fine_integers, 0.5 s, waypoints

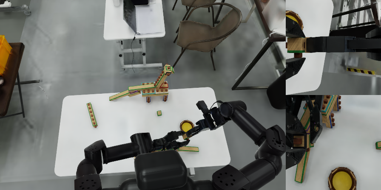R 340 -258 212, -12 45 -88, 23 -85 -47, 31. L 330 -239 183, 24 -84 -48, -96 -27 -1, 43. Camera 7 38 1464, 45 -2 -89, -7 -100 -1
34050,-25836,21240,-26342,-3489,869,3083,32965,-23868,18259,18137,-13789,10830,4264

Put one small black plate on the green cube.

33712,-25290,20099,-26228,-3600,1026,0,32915,-23913,18368,18115,-13781,10843,0
